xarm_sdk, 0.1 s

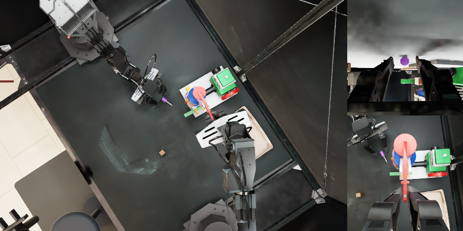R 200 -70 276, 5 35 -94, 99 -12 1, 6. L 112 85 11, 31 -77 -57, 93 37 0, 37. Camera 92 -31 1059, 2 3 -100, 84 -55 0
right.set_servo_cartesian([200.2, -69.8, 275.8, 179.3, -20.5, 83.2])
right.set_gripper_position(70)
left.set_servo_cartesian([111.5, 84.9, 11.3, -179.9, 55.6, 112.0])
left.set_gripper_position(470)

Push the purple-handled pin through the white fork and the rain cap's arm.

right.set_servo_cartesian([200.5, -70.0, 275.7, 179.3, -20.5, 83.3])
right.set_gripper_position(0)
left.set_servo_cartesian([111.7, 81.2, 9.5, -179.1, 55.5, 113.0])
left.set_gripper_position(466)
